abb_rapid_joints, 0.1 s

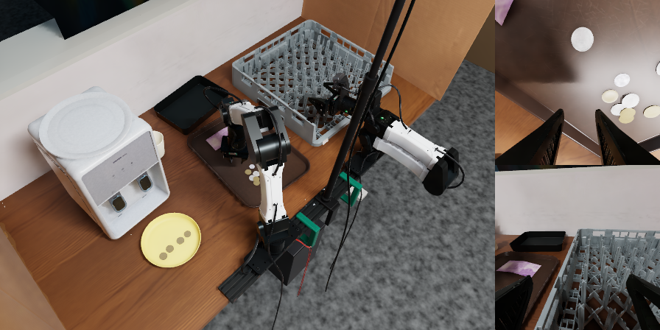R joints -1 1 1 -5 -8 1, 242 -233 188, 99 11 -8, 11 -99 -2, 93. L joints -25 106 70 -54 0 25, 301 115 61, 2 0 -100, -76 -64 -2, 32. Camera -302 672 1134, 42 -42 -80, -70 -71 1
T_ROB_R: MoveAbsJ [-0.8,1.0,0.9,-4.6,-7.9,1.0], vmax, fine, tool0;
T_ROB_R: g_MoveTo 93.4;
T_ROB_L: MoveAbsJ [-25.4,105.9,69.7,-53.8,0.2,25.1], vmax, fine, tool0;
T_ROB_L: g_MoveTo 32.1;

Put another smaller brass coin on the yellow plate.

T_ROB_L: MoveAbsJ [-29.9,109.4,76.1,-55.9,-0.1,19.6], vmax, fine, tool0;
T_ROB_L: g_MoveTo 31.5;
